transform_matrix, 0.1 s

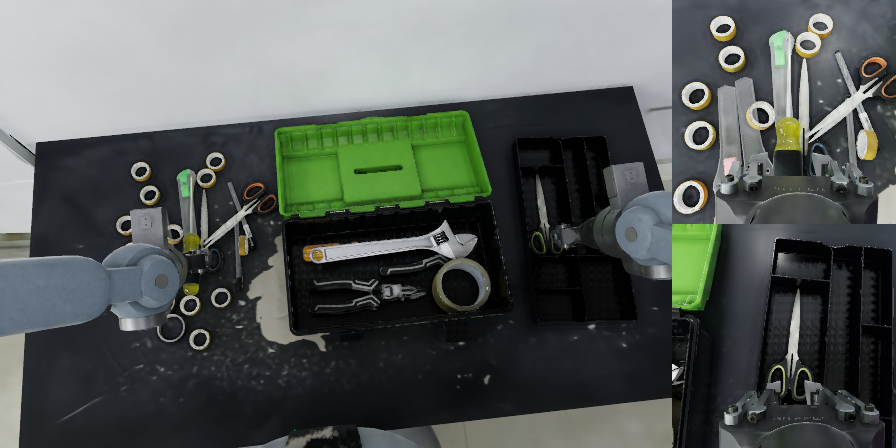R 380 -436 72, 25 0 -97, 2 -100 0, 26. L 418 214 38, 34 0 -94, -1 -100 0, 50. Camera 145 -18 1014, 30 -3 -95, -11 -99 0
right matrix: 0.967 0.018 0.255 0.380 0.018 -1.000 0.003 -0.436 0.255 0.001 -0.967 0.072; gripper: 0.026
left matrix: 0.941 -0.009 0.339 0.418 -0.010 -1.000 0.000 0.214 0.339 -0.004 -0.941 0.038; gripper: 0.050

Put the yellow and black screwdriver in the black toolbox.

right matrix: 0.967 0.018 0.255 0.380 0.018 -1.000 0.004 -0.436 0.256 0.001 -0.967 0.072
left matrix: 0.941 -0.001 0.338 0.422 -0.002 -1.000 0.004 0.215 0.338 -0.004 -0.941 0.024; gripper: 0.010
